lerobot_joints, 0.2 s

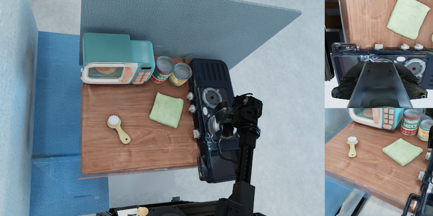R joints -26 5 3 -1 78 -118, 297 -142 166, -1 -8 -100, 100 5 -1, 50. Camera 137 253 752, 30 -34 -89, -7 -94 33
{"j1.pos": -25.6, "j2.pos": 5.2, "j3.pos": 3.3, "j4.pos": -1.2, "j5.pos": 78.3, "j6.pos": -118.1, "grip.pos": 99}

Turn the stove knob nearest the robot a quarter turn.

{"j1.pos": -31.2, "j2.pos": 8.8, "j3.pos": -11.6, "j4.pos": 1.8, "j5.pos": 89.8, "j6.pos": -123.6, "grip.pos": 100}
